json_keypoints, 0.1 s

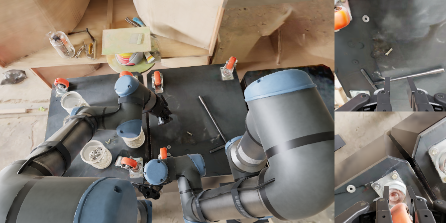R 156 44 92, 16 -1 -99, 51 86 7, 25. L 370 -21 212, 0 -45 -89, 100 0 0, 24. Camera -16 11 1074, 43 -3 -90, -10 -100 -2
{"right": {"points": [136.7, 45.6, 210.7, 144.2, 25.1, 90.6, 167.1, 63.7, 93.8]}, "left": {"points": [370.2, 33.4, 318.9, 392.3, -20.8, 211.8, 348.1, -20.6, 211.7]}}

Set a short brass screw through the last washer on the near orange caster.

{"done": true}
